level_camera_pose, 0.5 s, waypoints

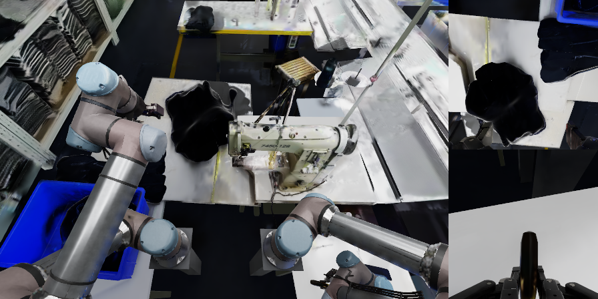R 477 1224 32, -33 94 6, 19 0 98, 23. L -280 581 529, 1 89 46, -100 1 -1, 87. Camera 1097, 0 83 55, 100 0 0
R619806258467594506519500598023 L430645382501589546400501499087

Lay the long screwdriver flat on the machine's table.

R622795258467594506519500598000
